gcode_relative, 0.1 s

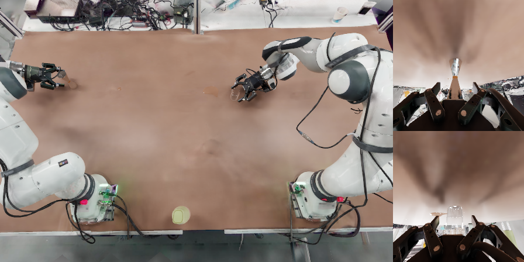R 495 -195 35, -29 76 -58, -94 -35 0, 85. L 588 753 78, 15 -80 -58, 98 19 0, 85. Camera -84 22 1047, 34 0 -94, -1 -100 0

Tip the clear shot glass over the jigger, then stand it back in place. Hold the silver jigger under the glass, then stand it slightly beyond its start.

T1 G91 G1 X0.0 Y0.0 Z0.0 A0.0 B0.0 C0.0 S81.2
T2 G91 G1 X1.0 Y-0.5 Z0.2 A-0.1 B-0.2 C0.2 S81.2
